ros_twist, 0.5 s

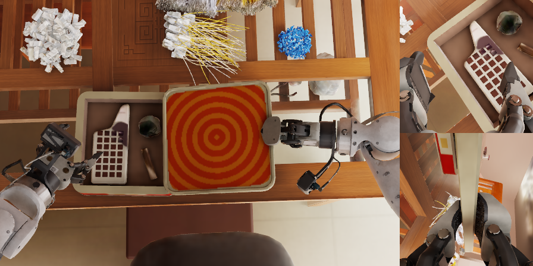R 407 -142 122, 10 97 -22, 2 22 98, 14. L 393 246 130, 72 -44 -54, -59 -79 -15, 79. Camera 188 2 1223, 20 0 -98, -2 -100 0

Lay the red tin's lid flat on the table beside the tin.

right_twist: {linear: {x: 0.002, y: -0.106, z: -0.103}, angular: {x: -0.04, y: 0.00, z: 0.02}}
right_gripper: {position: 0.000}
left_twist: {linear: {x: -0.049, y: -0.093, z: 0.014}, angular: {x: -0.11, y: 0.27, z: 0.68}}
left_gripper: {position: 0.108}
